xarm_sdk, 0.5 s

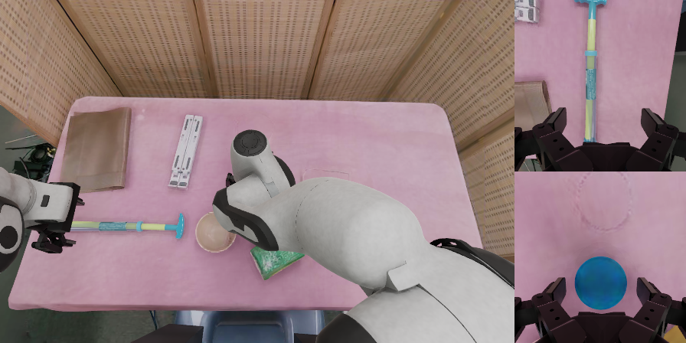R 505 23 50, -1 1 -100, -17 -99 0, 81. L 348 425 220, 0 0 -100, -100 -7 0, 85. Camera 243 -2 879, 37 1 -93, 6 -100 2
right.set_servo_cartesian([504.9, 23.5, 50.2, -179.8, 0.5, -9.8])
right.set_gripper_position(811)
left.set_servo_cartesian([348.5, 424.8, 220.1, -179.9, 0.0, -85.8])
left.set_gripper_position(847)

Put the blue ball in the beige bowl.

right.set_servo_cartesian([506.8, 24.3, 41.3, -180.2, 0.3, -10.2])
right.set_gripper_position(276)
left.set_servo_cartesian([348.5, 424.8, 220.1, -179.9, 0.0, -85.7])
left.set_gripper_position(850)
